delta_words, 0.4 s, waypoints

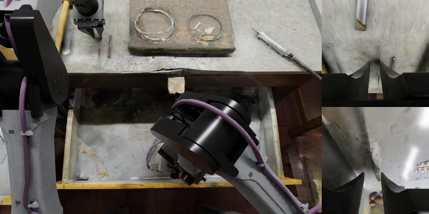R 140 780 81, 5 99 15, 9 -16 98, 34. L -181 512 439, -1 95 32, 100 0 2, 19. Camera 531, 2 93 37, 100 -2 0

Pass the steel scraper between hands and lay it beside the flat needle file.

R left 3 down 1 away 4 cw 1 tipleft 1 open 1 L right 0 tipaway 0 open 1
